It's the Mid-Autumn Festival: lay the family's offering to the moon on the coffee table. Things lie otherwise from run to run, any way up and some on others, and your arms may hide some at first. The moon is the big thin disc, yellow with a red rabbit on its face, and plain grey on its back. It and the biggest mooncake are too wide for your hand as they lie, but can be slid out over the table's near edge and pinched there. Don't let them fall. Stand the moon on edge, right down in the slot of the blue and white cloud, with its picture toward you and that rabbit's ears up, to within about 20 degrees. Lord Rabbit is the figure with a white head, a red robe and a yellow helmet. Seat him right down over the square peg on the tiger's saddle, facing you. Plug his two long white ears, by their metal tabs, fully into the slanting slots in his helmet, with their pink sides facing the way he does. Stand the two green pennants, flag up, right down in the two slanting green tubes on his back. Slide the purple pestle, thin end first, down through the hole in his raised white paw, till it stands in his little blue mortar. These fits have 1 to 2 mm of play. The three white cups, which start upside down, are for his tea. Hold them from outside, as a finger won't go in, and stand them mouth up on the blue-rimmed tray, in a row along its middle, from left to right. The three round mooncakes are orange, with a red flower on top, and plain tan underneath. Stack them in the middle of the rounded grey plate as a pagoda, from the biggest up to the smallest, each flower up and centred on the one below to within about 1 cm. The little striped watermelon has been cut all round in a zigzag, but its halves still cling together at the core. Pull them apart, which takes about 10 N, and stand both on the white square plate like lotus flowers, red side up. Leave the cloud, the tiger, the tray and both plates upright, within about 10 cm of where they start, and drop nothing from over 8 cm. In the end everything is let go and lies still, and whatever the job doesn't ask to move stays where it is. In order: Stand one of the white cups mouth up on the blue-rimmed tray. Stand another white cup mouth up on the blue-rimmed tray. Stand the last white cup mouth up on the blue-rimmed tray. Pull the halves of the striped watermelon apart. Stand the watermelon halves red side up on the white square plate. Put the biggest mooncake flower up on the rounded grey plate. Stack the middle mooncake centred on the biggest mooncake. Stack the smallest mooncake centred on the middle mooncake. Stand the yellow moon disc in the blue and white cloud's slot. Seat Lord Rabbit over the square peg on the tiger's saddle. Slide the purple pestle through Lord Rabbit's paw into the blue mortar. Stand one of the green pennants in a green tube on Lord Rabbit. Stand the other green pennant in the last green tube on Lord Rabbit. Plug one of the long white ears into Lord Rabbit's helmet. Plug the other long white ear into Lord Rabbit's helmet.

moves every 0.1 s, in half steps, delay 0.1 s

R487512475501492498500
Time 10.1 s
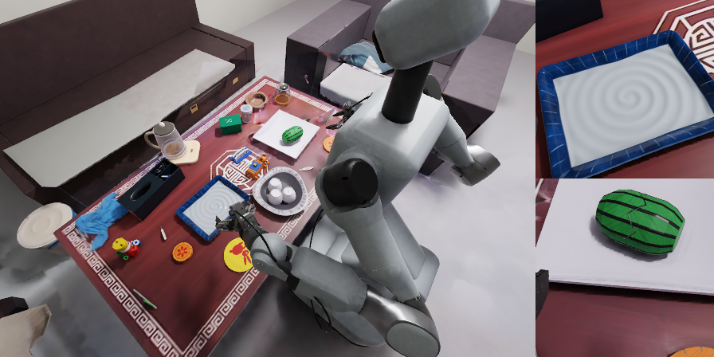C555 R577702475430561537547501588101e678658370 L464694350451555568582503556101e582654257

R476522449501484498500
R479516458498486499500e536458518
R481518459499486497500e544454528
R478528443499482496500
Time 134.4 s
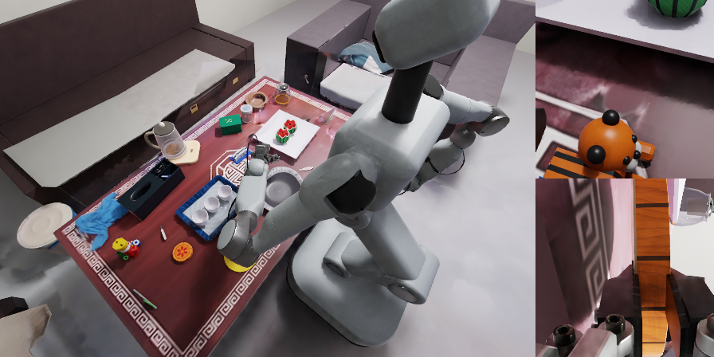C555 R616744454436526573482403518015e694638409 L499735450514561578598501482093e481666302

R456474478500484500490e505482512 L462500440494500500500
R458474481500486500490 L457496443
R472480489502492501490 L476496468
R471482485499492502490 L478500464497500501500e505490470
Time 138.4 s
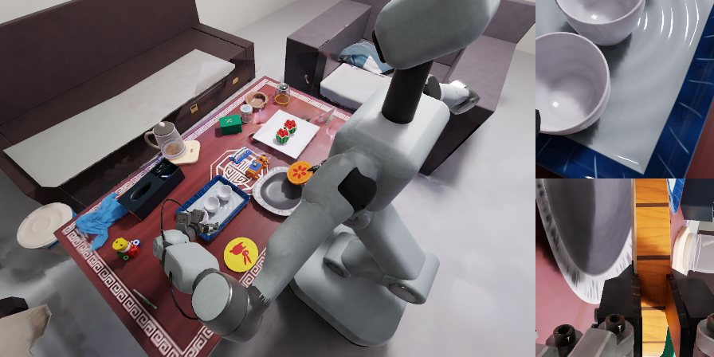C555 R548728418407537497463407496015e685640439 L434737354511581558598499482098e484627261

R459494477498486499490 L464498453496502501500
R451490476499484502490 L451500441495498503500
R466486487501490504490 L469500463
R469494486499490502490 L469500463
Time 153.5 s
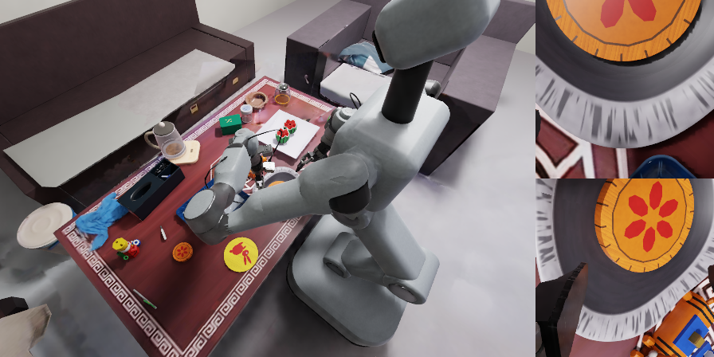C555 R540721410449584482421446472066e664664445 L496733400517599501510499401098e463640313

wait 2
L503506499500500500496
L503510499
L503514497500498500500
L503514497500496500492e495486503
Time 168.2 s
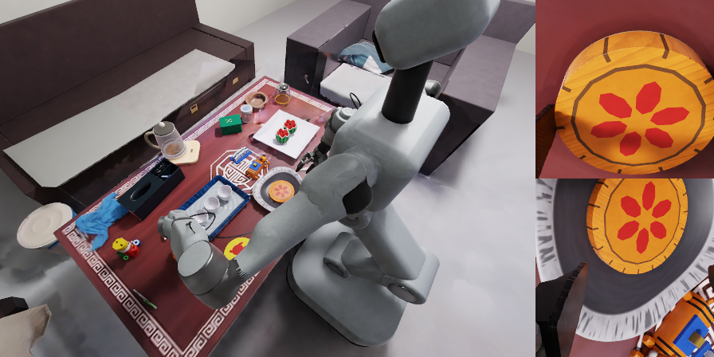C555 R540721410450584482420447473067e664664445 L408757327475597497508499400082e473627275

R519506512502504492506 L515448513500504500490
R517504512502504492500 L533444523500510500490
R517504512502504492506 L551458537499516497490
R514502510502502494500 L557472540499518496490
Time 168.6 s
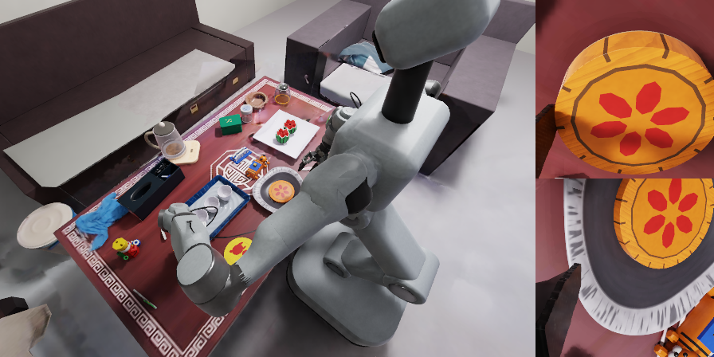C555 R544723412454588485416452474074e665663446 L413747330475597497502498400082e474623272

R512502510501502496500 L559480541499518496490
R513504512501502496500e500484519 L558480535497518497490
R515504511500504494500e500482521 L562482538497518495490
R515504511502504492500 L565482539499518496490
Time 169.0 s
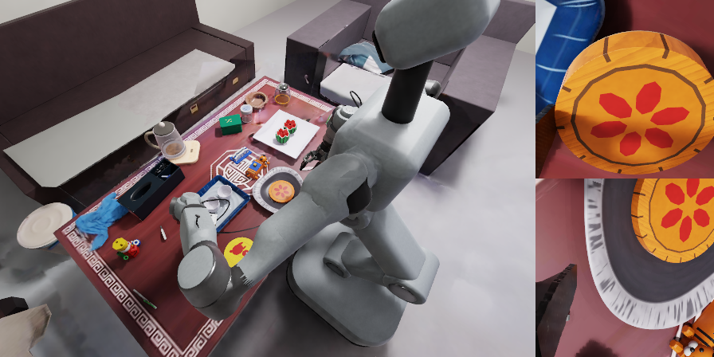C555 R547724415458589486414455476076e665661447 L425744338478598499489496401082e475622270

R509504505 L539490523501512498490e506506494
R509502505501500496507 L539492523499512497490e506510495
R514504509500502494507e499484518 L551488526497514497490
R515504513502504494505e497480522 L565486541499520496490
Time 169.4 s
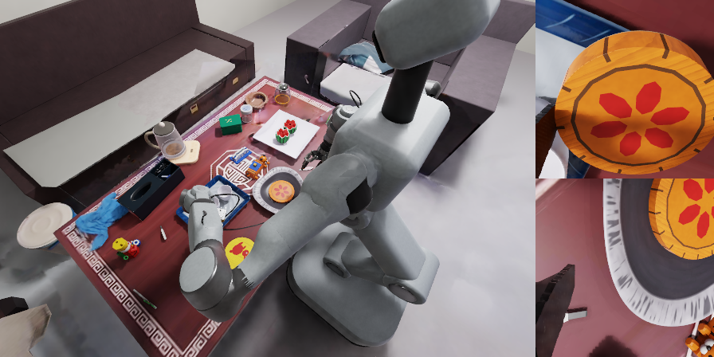C555 R550725416461591487412459477082e665660449 L435741344480598500480495402082e475623270

R510504509 L542492528501514498490
R509504505501500496505 L540492527501512498490
R515504507500502494505 L551490530499516497490
R516506509500504492500 L565488541499520497490
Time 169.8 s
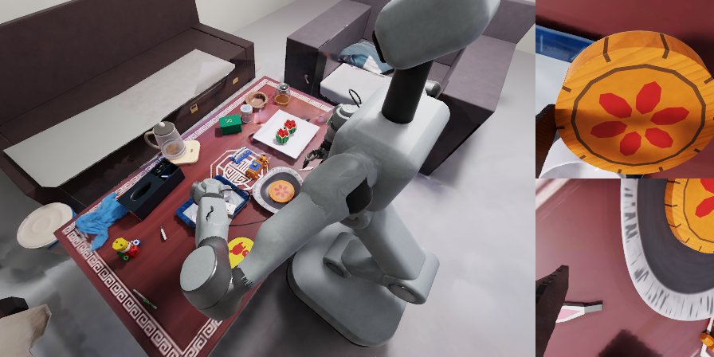C555 R553726418464593488410462478086e664657452 L444739350482598501469496405082e475624271

R510504509e495482522 L542492526499512497490
R508502509501502496500e494478525 L542494528501512498490
R517506514502502494500 L551494530500518500490
R519506512502504492500 L567494542501522498490
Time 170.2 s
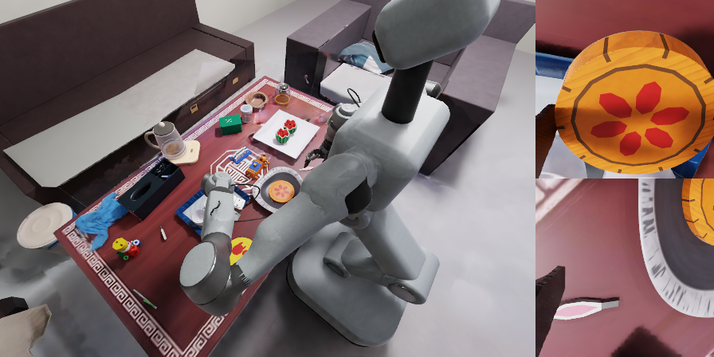C555 R555726420468594490408466479087e664655455 L454738356483598503459495409082e474625273

R512504508 L545496524499514497490e500518508
R508504507501502496508e495486517 L542496526499514497490e499522510
R514506510502502494508e494480521 L551496532501516498490
R519506514502502492506 L566496543501520496490
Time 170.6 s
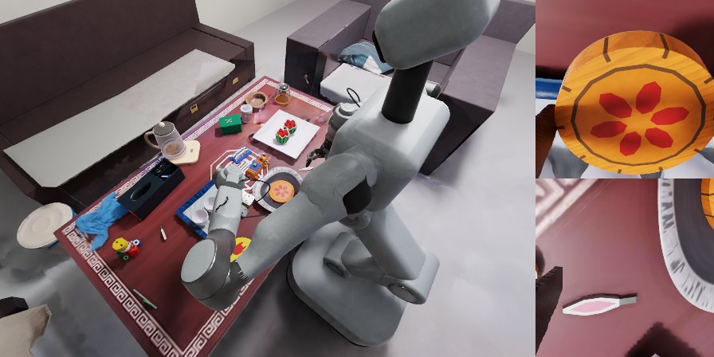C555 R558727422472596492406471481093e663653457 L463737363485599504449496414082e473629276

R512504508 L542498526501514498490
R512504508501502496500 L542500526501514498490
R515506511502504492500 L551500530501518498490
R519508512500504492500e492484520 L567500542503522499490
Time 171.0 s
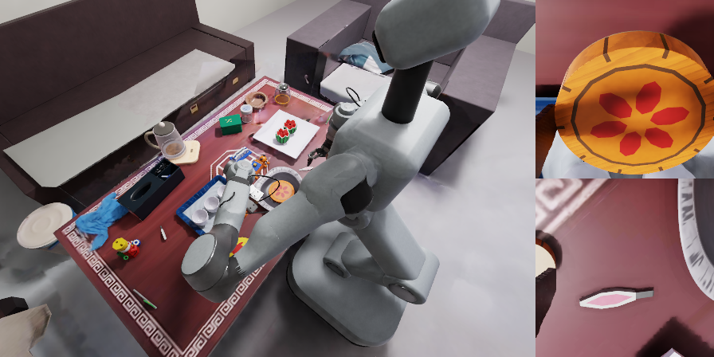C555 R561729424476597494405475482095e663651459 L473736369487599506439497421082e471632280

R508504507e491478522 L541502523500514500490
R513504512504502495500 L545504524501514498490
R515506511502504492500 L553504533503518499490
R517506512502504492500 L567504542503522499490
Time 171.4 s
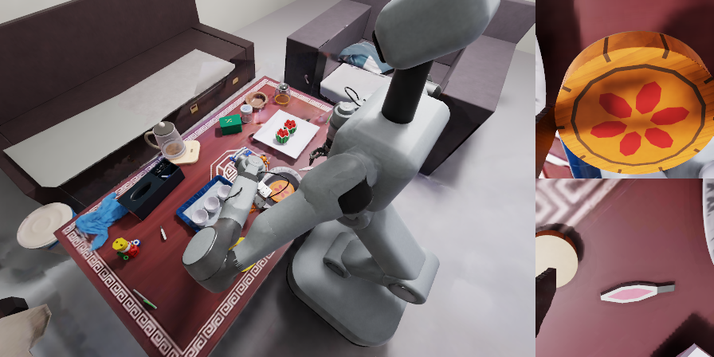C555 R564730426480598495403479484095e662648461 L482736376487599510430498428082e470636286

R510504507e493484517 L542504521501514498490
R510504507501502496505e492480520 L543504524501514498490
R515506513502502492505 L551506532502518501490e489512543
R519508514500504492500 L566508543504522499490e488516553
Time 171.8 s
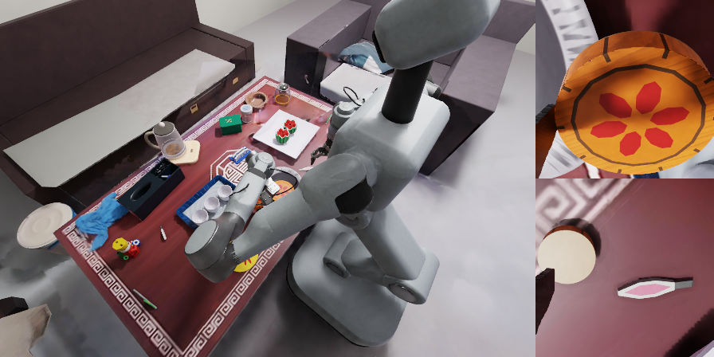C555 R567731428484599496402484486099e661646463 L492737383489599512422499437082e468640292

R510504507 L539504524502514501490
R512504510502502494500 L539504524502514501490
R515506511502504492500e491486516 L546506535503518503490
R515506513502504492500e490480518 L562508542504520501490
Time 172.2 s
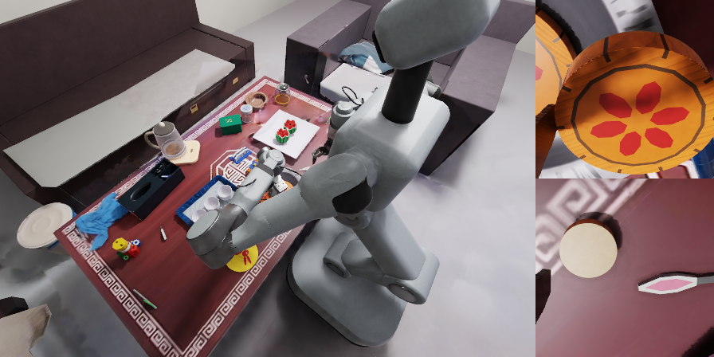C555 R570732429488599497401488488099e661645464 L501738390489598516415499447082e467643301

R511504512 L541506523503512499490e492502539
R512504510501502496500 L539508523504512501490e492500539
R518506510502504494500 L540508533505516504490
R517506512502504492500 L552510535504518501490
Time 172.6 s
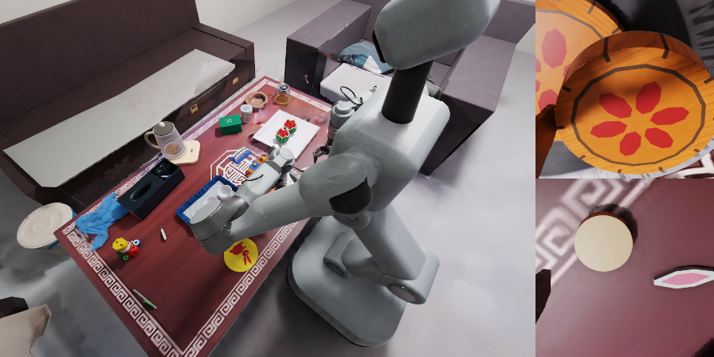C555 R573732431492600498401492490099e660643466 L510739397490597520410500457082e466646310

R514506509500502494500e492486512 L536508526502512501490
R508504507501502496500e491482516 L527516515502508501490
R511504512 L518520510502506501490e498500527
R508504507501502496500 L517522505500504500490e496494528
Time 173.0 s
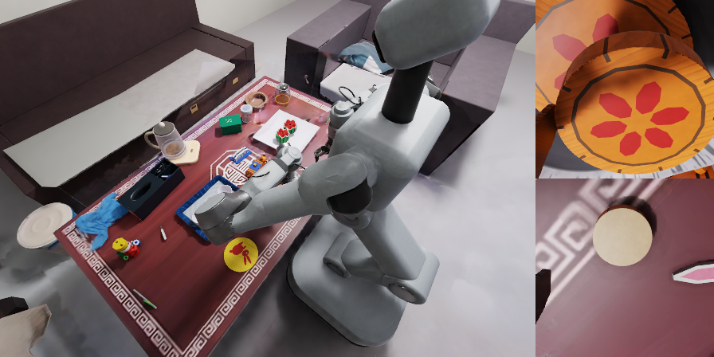C555 R575733433495600499401495491099e659641468 L516742401491597523407501463082e467649317

R509502505 L508516507
R506502502 L508512507500504500490
R505502504501500498500e492488512 L509510505
R506502502e488488513 L508510502502502501490
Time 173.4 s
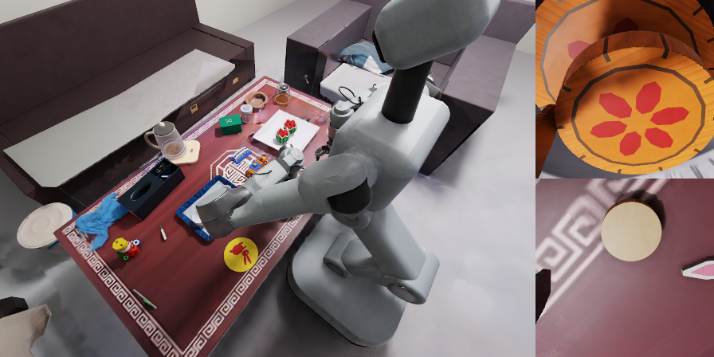C555 R577734433497600499400497492099e659640468 L518744403491597523406500465082e467649320

R503502505501502498500 L508512502
R505502504 L510512501500502500490e499498516
R503502503501500498500 L508510502e497494518
L502504501
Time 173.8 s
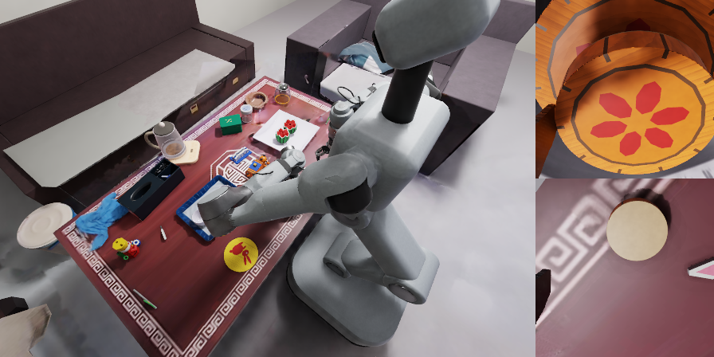C555 R577734434498600500400498492099e658638470 L519746404491597524406500466082e467649322

Re494496506
Re494494506
hold
hold
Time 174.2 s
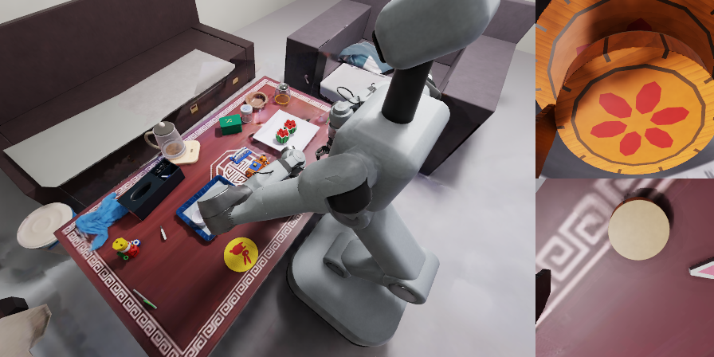C555 R577734434499600500400499492099e657638470 L519746404491597524406500466082e467649323

hold
L500506500
L500510500
L500510500
L503512499
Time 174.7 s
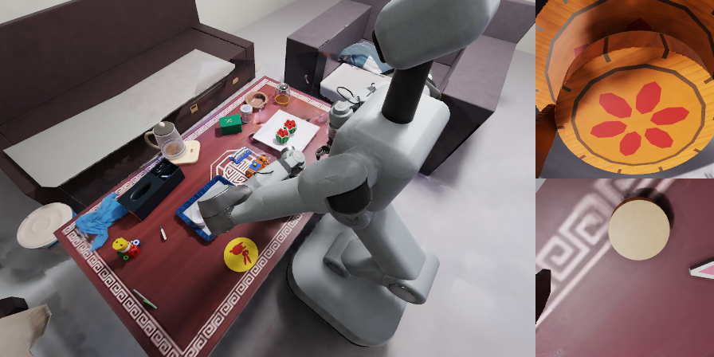C555 R577734434499600500400499492099e657638470 L519747404491597524406500466082e467649323

L503514499
L501514498
L501514498
L501514498
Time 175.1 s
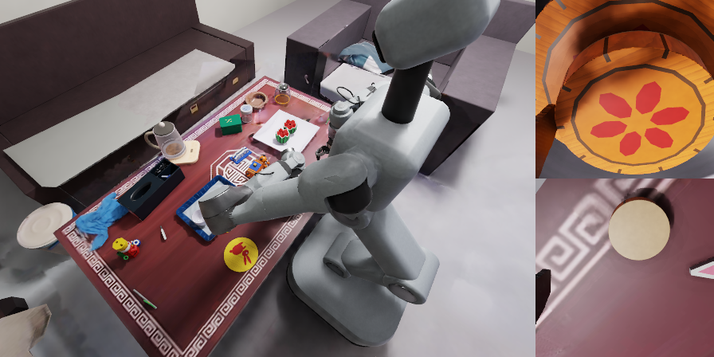C555 R577734434499600500400499492099e657638470 L519749404491597524406500466082e467650323

L503512497
L503510499
L503508499
L501506498
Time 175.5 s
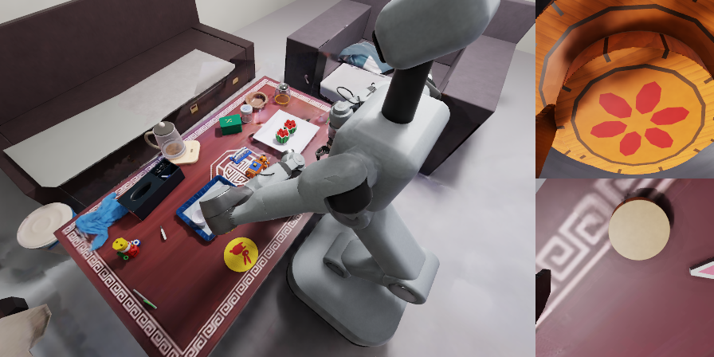C555 R577734434499600500400499492099e657638470 L519751404491597524406500466082e468650323

L501506498
L500500500
hold
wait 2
L500500500500500500514
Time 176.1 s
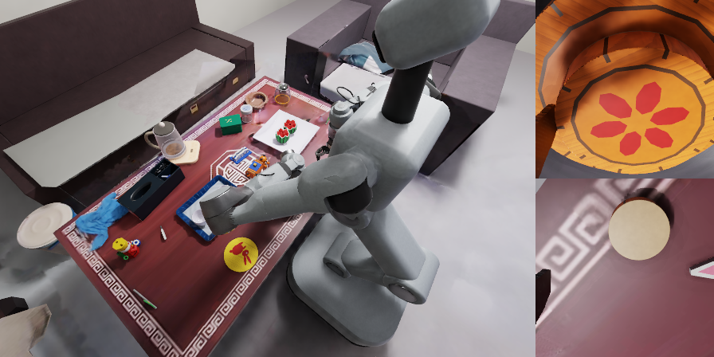C555 R577734434499600500400499492099e657638470 L519751404491597524406500466082e468650323

L500500500500500500514
L500500500500500500512
hold
hold
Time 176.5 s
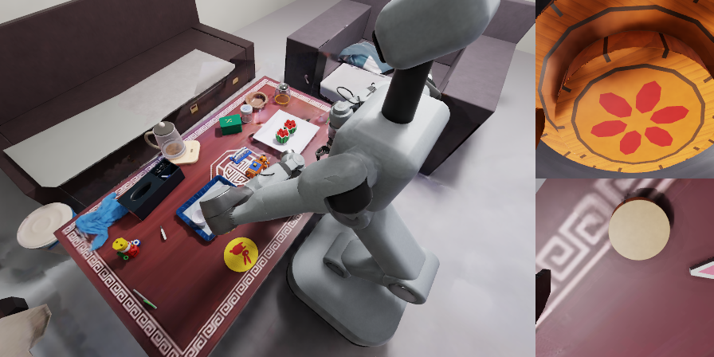C555 R577734434499600500400499492099e657638470 L519751404491597524406500466095e468650323

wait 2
L501484496
L502468492
L503446490
L504432489
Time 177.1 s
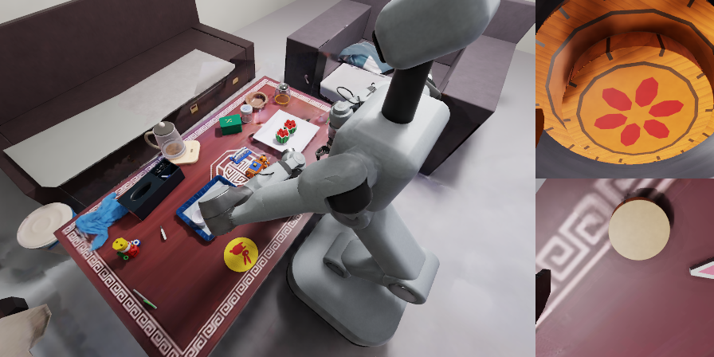C555 R577734434499600500400499492099e657638470 L519746402491597523406500466095e467648322

L505416489
L505408489
L503442497
L501478504
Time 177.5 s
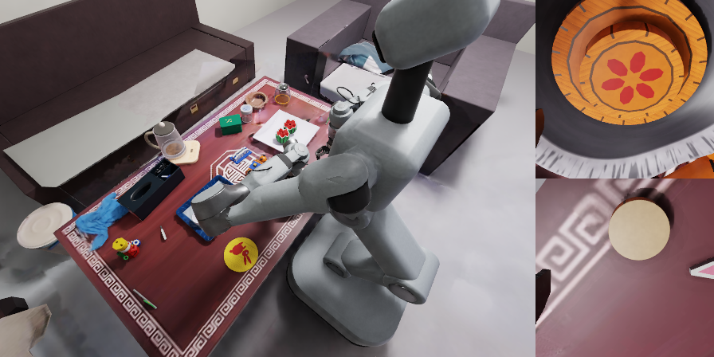C555 R577734434499600500400499492099e657638470 L521731400491597524406500466095e464643320

hold
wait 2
R502526501500500500491
R503552499500500500491
R506564494499500497483
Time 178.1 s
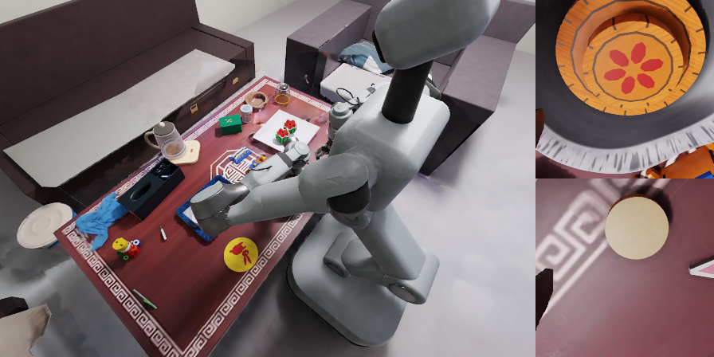C555 R577739435498600500400498492092e657640470 L521731400491597524406500466095e464643320

R506558495499500497488
R505546497501500498492
R503538497501500498494
R501532496500500500495
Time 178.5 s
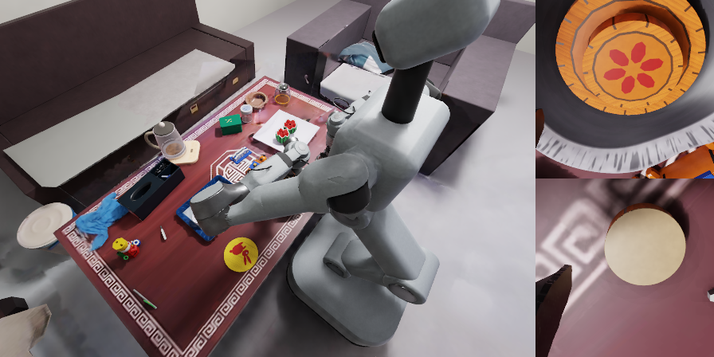C555 R577749434499600500400499493080e656644469 L520731400491597524406500466095e464643320

R501526498
R503522497
R501516496e492500506
R501512496e492498506
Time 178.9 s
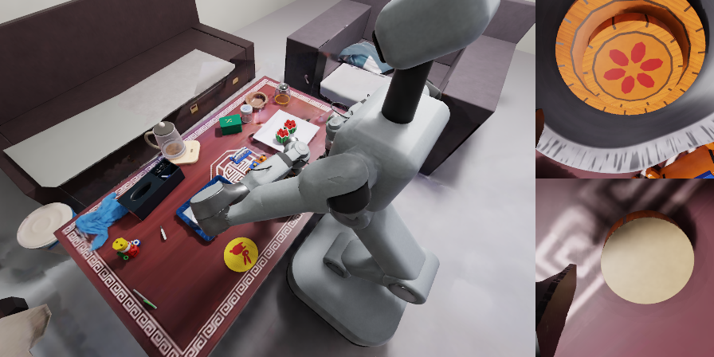C555 R578753434499600500400499493077e655646468 L520731400491597524406500466095e464643320

R500510500
R500512500
R498512499
R501514498
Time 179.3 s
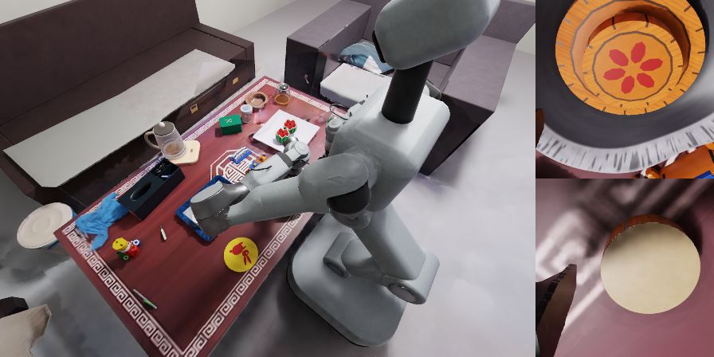C555 R578755435499600501400499493077e654646469 L520731400491597524406500466095e464643320

R501510498
R501504496498498499460
R499500496498498499460
R499500497500500500471
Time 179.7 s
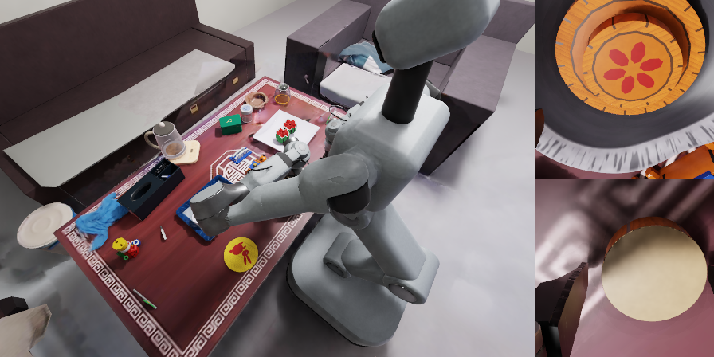C555 R578757434499600500400499493049e654647468 L520731400491597524406500466095e464643320

R496500499500500500487
R499500497500500500487
R499500497500500500487
hold
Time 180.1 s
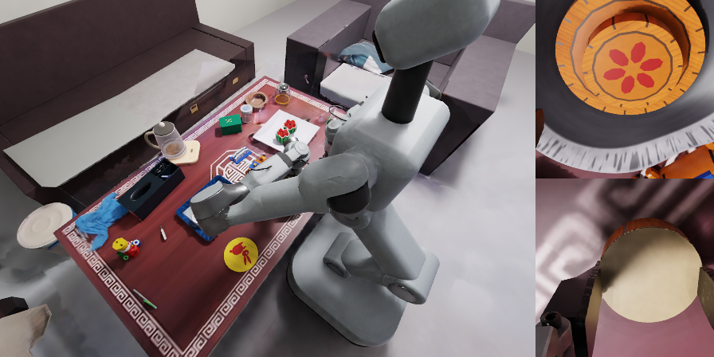C555 R578757434499600500400499493050e654646469 L520731400491597524406500466095e464642317

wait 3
R498482499 L498496499507498492500
R498464499 L499492497514496483500
R486446498492502504490 L494490494517494480500
R476438495485506508490 L496488492518494476500
R461446496479508512490 L495488490520494475500
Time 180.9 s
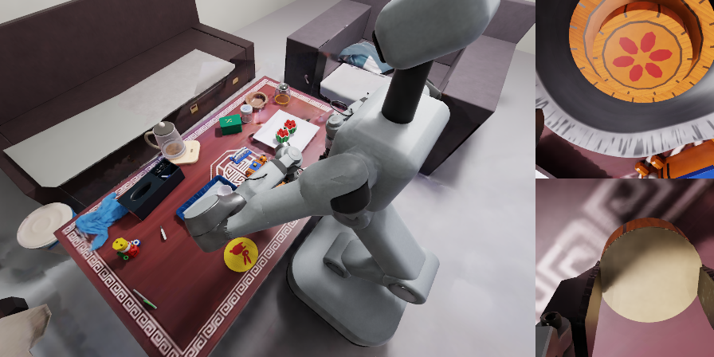C555 R576748432498600494400497495050e655643469 L520728400504593536409518464095e465637303

R452456494473510513490 L492488491520494475500
R451464495471512512490 L495488488519494472500
R449468501471512512490 L490488491521492473500
R453468498471512512490 L486492490520492475500
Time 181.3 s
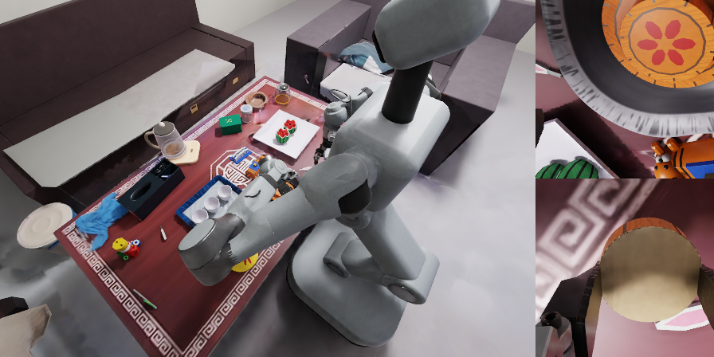C555 R566739428488595471401488504050e657638470 L519724400520583552416542466095e469631284

R450468499471512512490 L488492490521492473500
R453470498471512512490 L488492490521492473500
R451470497471514512490 L487494488519490472500
R450470493469514511490 L489494488519492472500
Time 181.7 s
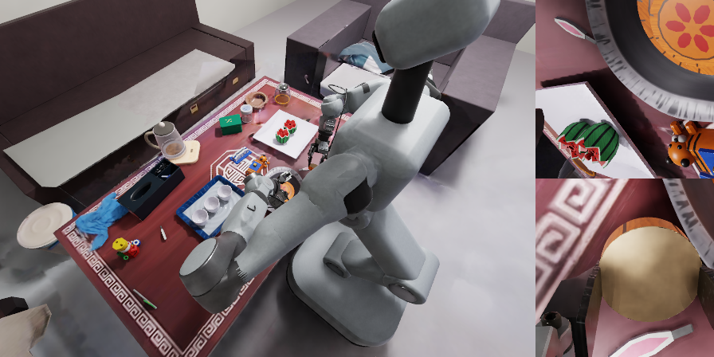C555 R556732425476585452403482516050e657638470 L518720399533567566429564471095e474626273

R450470493469512513490 L490496486519492472500
R452470494469512513490 L490496486519492472505
R454470494469512511490 L490498486519492472505
R452470492469512511490e491536487 L489498488521492473500e511518491
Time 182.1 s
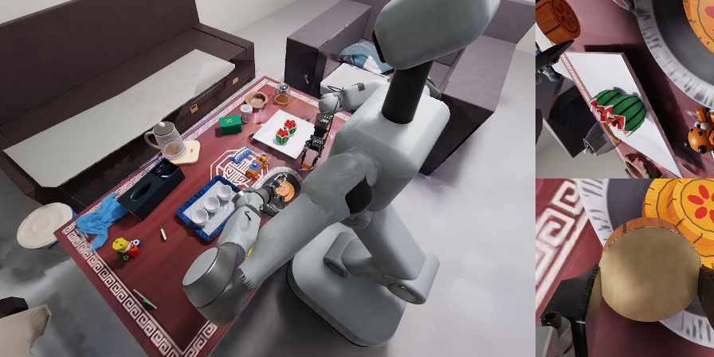C555 R546725421464568436407479529050e656642470 L517716399541547578445581480099e477625269

R452470492469514511490e492540485 L490498486519492472500e510524495
R453470490467514511490 L491496489519492472500
R452470492467512511490 L490494491521492473500
R452472492469512511490 L492496491521494473500
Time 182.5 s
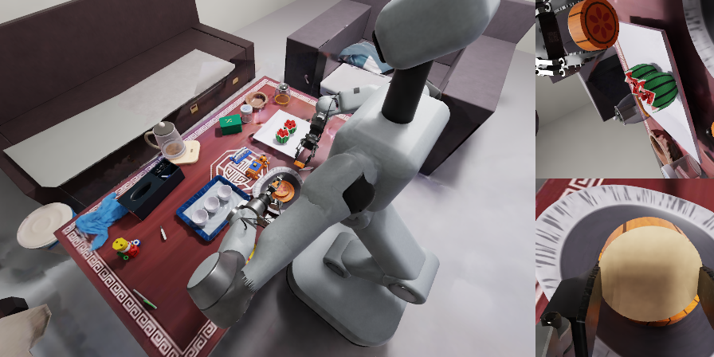C555 R535717418453547425412479543050e653649467 L515712397544524586464593493100e478629269

R452472492469512511490 L493498489520494470500
R457472491469512511490 L495498490518494474500
R464478493476510509490 L497504491515494479500
R474484496481508507490 L499502491512496483500
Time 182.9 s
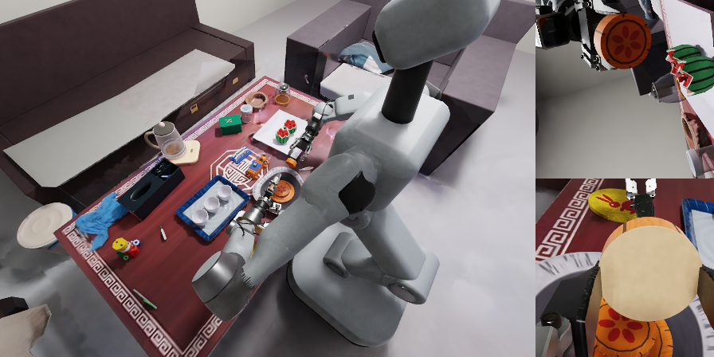C555 R526711415444527422417483553050e650656464 L513709396543503590482598506100e478636272

R484490499489504503490 L500504494505498489500
R487494500491502503490 L499504496505498491500
R484490499490504505490 L501500496507498490500
R484490497491504503490 L501502496505498491500
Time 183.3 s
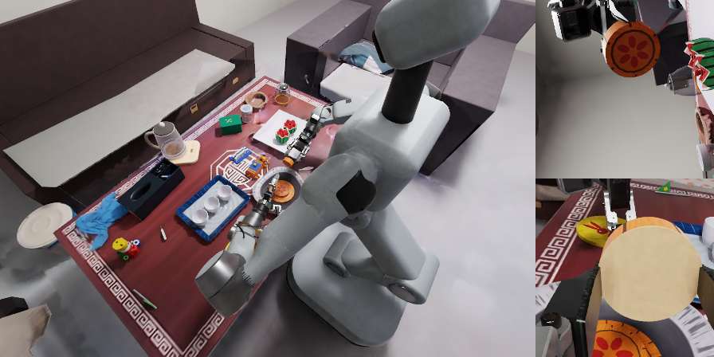C555 R523709414441518421419485557050e648660462 L512709396541494591489599511100e478640274

R488492498493504502490e499520483 L501502496504500493500
R490492499495504503490e499520483 L503500497504500493500
R492494500493504502490 L503502497504500493500
R491494501493502502490 L503502497504500495500
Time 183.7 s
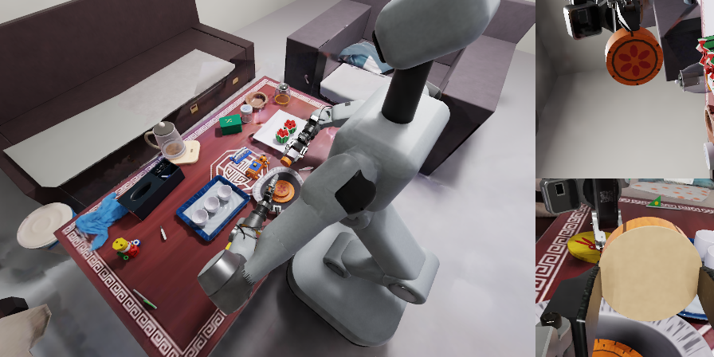C555 R521707414439513422421487560050e647663460 L512708395540489591493599515100e479642275

R491494501494502505490 L501502496502498494500e509514497
R493494502 Le509510497
R497496501 L503500497
hold
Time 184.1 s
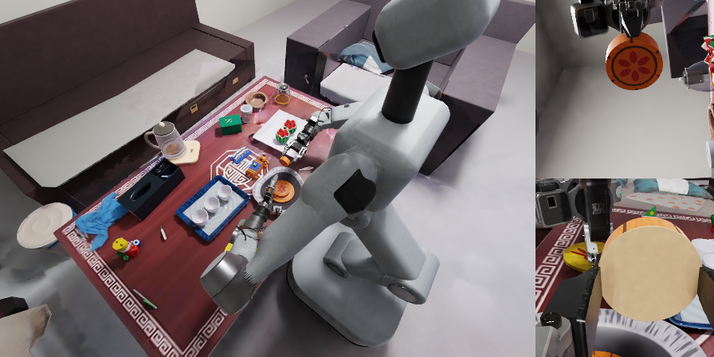C555 R519707413438510422422487561050e647665459 L512708395539487591495599516100e479644275

hold
hold
L513498525501500498490
L525496549501500498490
L531490562503502499483
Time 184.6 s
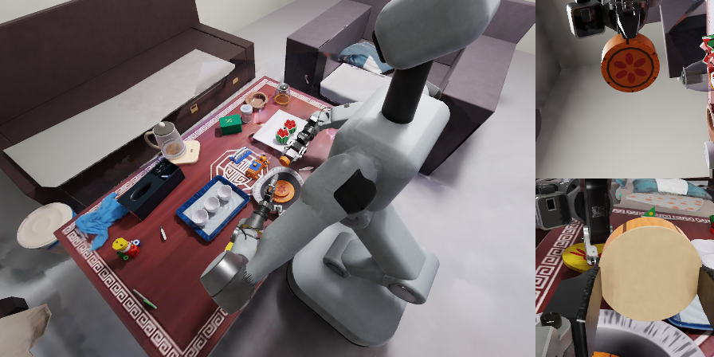C555 R519706413438510422422487561050e647665459 L514708400539487591496599515092e479645277

L525490556502502501488
L517492545502500501493
L514492536502500501494
L513494531500500500495
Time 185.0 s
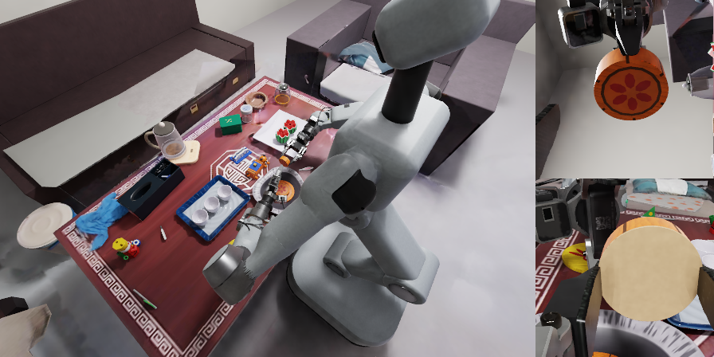C555 R519706414438510422422487561050e647664459 L519707409539487591496599516080e479649281

L510494528
L510494522e507514504
L505496516e506512502
L507498513
